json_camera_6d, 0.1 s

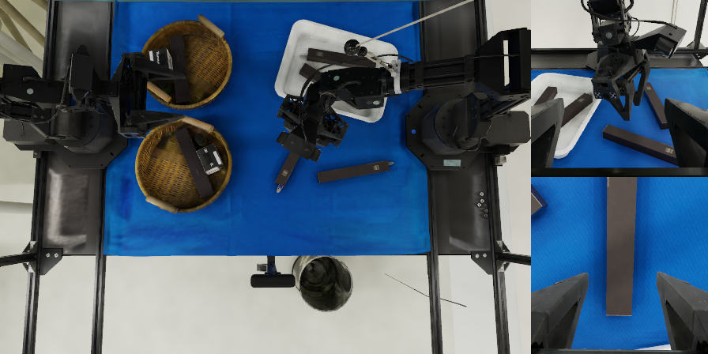R 92 -98 871, -13 34 93, -89 -46 4, 47. L -164 -152 680, 100 1 -1, -1 99 -12, 70. Camera 958, 1 -12 -99
{"right": {"position": [0.092, -0.098, 0.871], "rotation": [-0.443, 0.820, -0.363, -0.887, -0.459, 0.045], "gripper": 0.047}, "left": {"position": [-0.164, -0.152, 0.680], "rotation": [-0.011, -0.118, -0.993, -0.014, 0.993, -0.118], "gripper": 0.070}}

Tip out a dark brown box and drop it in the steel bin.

{"right": {"position": [0.091, -0.095, 0.885], "rotation": [-0.443, 0.820, -0.363, -0.887, -0.460, 0.044], "gripper": 0.046}, "left": {"position": [-0.164, -0.152, 0.680], "rotation": [-0.012, -0.119, -0.993, -0.014, 0.993, -0.119], "gripper": 0.070}}
